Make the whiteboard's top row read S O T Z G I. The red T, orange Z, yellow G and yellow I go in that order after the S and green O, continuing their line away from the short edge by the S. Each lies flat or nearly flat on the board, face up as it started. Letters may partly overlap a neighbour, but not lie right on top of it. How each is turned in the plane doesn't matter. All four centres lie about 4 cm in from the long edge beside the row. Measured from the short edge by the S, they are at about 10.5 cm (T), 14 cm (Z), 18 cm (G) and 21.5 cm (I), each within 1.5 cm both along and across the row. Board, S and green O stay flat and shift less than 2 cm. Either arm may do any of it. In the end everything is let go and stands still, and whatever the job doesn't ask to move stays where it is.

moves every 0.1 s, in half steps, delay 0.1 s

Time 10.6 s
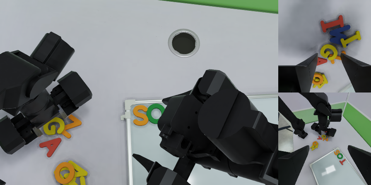C571 R503656290431563535546501589086 L456721308506600498579497561051

L500516500
L500512498
L500508500
L500504500
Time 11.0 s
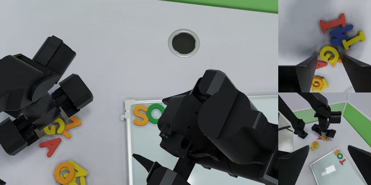C571 R503656290431563535546501589086 L457724308506600498579497561051

L500502500500500500480
L500502498500500500480
L500500500500500500491
L500500498500500500493
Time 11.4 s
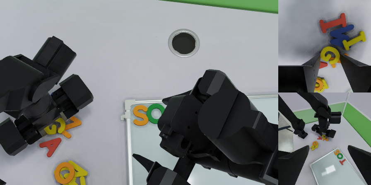C571 R503656290431563535546501589086 L457724308506600498579497561039

L500500500500500500493
L500500500500500500493
L500492500
L500482500
L500472500
L500468500
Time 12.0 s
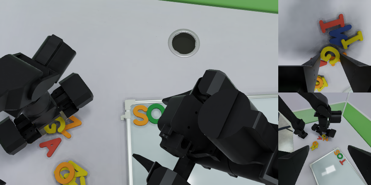C571 R503656290431563535546501589086 L457722308506600498580497560039

L500480500
L500494500
hold
hold
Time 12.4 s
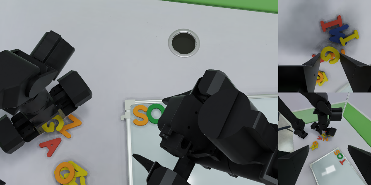C571 R503656290431563535546501589086 L456719308506600498580497560039

hold
R498484500502500504500 L514492503500506500490
R496468502503500508500 L526484503500510500490
R494442503507500513500 L563478508502524500490
R494422503510500517500 L590478511502534502504
R496414502510500519500 L616480512504544502500
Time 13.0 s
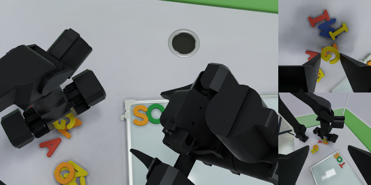C571 R502648290427558537545501589086 L465716309505600498586497550038

R498414502510500521500 L622484511504546502500
R500434500508500515500 L628488511502548502500
R502450498505500512500 L628490513502548502500
R502476498503500506500 L628494515504548502500
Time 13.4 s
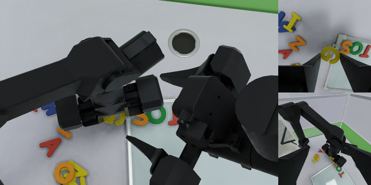C571 R501633291421546540546501589086 L490713311503600498598497520038

R500492500 L628498515504548502500
L626502513502546502500
L624506513502544502500
L612514511502538502500
